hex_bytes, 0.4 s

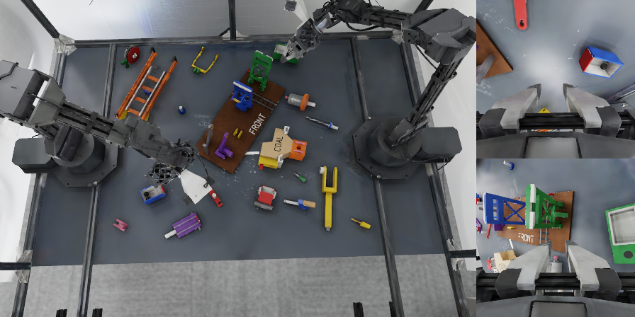R 135 859 596, -63 74 -22, 36 54 76, 20. L -202 876 257, -21 97 15, -73 -5 -69, 34. Camera 968, -1 95 30, 100 1 0

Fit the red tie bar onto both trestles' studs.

800800800800800800B1A85E8387BF9A177AB38729
